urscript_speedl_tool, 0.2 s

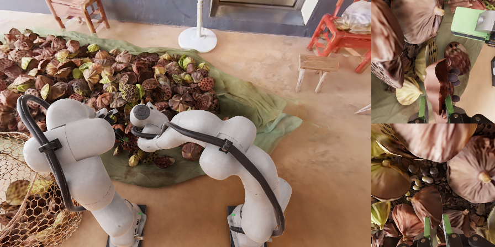R -288 967 607, -30 88 36, 72 46 -52, 18. L -350 988 526, 66 74 -16, 71 -68 -18, 25. Camera 1153, -1 84 54, 100 1 0

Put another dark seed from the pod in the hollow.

speedl(in_tool([-0.082, 0.060, -0.065, -0.05, -0.31, 0.59]), a=5) # right
rq_move(200) # right
speedl(in_tool([0.000, 0.000, 0.000, 0.00, 0.00, 0.00]), a=5) # left
rq_move(255) # left
